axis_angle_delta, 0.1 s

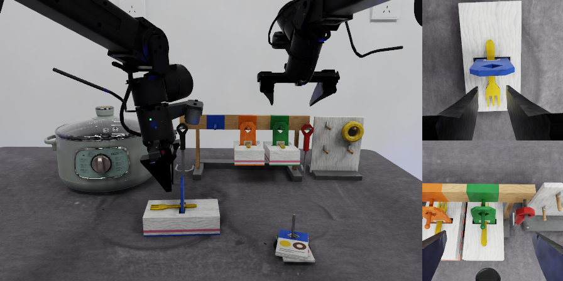R 511 -182 213, 65 -2 -76, -3 -100 0, 87. L 311 80 91, 1 -17 -99, -100 -5 0, 27. Camera -224 -15 309, 97 3 -25, 3 -100 0

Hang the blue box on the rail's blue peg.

right position: -0.3 -0.1 -0.4; rotation: -0.15 0.97 0.16 1.1; gripper: 8.8
left position: 0.0 0.1 0.3; rotation: -1.00 -0.05 -0.07 8.0; gripper: 2.8
